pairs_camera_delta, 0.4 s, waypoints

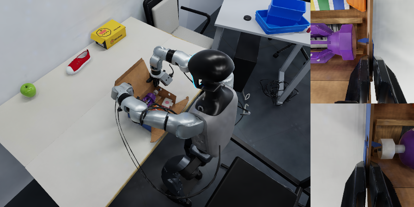R 6 -98 1176, 2 60 80, -59 65 -48, 5. L -123 46 1068, 3 62 79, -59 65 -48, 5. Camera 958, 0 -59 -81

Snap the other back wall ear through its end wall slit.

R: position x=+3 y=+4 z=+5 rotation rx=+0.0 ry=+0.2 rz=-0.1 grip=-4 | L: position x=+0 y=+5 z=+4 rotation rx=-0.2 ry=+0.0 rz=-0.2 grip=-4
